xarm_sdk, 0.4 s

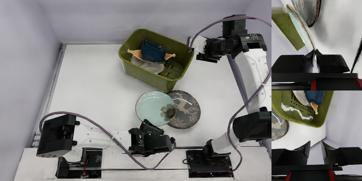R 407 -278 292, 58 29 -76, 81 -14 57, 41. L 142 -12 109, 68 -31 -67, -61 28 -74, 5. Camera -108 43 854, 49 0 -87, -1 -100 0
right.set_servo_cartesian([406.9, -277.9, 291.7, 143.1, -18.4, 93.9])
right.set_gripper_position(375)
left.set_servo_cartesian([142.1, -11.9, 109.3, -131.9, 0.1, -114.6])
left.set_gripper_position(48)

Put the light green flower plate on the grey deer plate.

right.set_servo_cartesian([406.9, -277.8, 291.8, 143.1, -18.4, 93.9])
right.set_gripper_position(383)
left.set_servo_cartesian([146.7, -97.8, 142.8, -125.5, -5.3, -133.1])
left.set_gripper_position(0)
